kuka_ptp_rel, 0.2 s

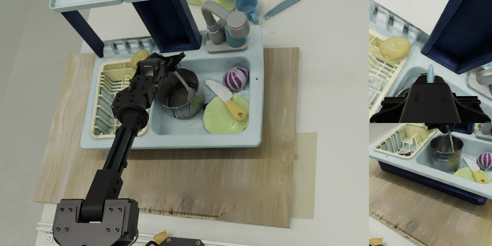R joints 3 4 21 8 24 -36, 398 33 130, 66 9 -75, 44 -85 29, 9. Camera -2 -252 814, 35 30 -88, 11 -95 -28

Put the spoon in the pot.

PTP_REL {A1 -0.05, A2 0.18, A3 -0.10, A4 0.11, A5 0.14, A6 -0.44}
GRIP(23.8)
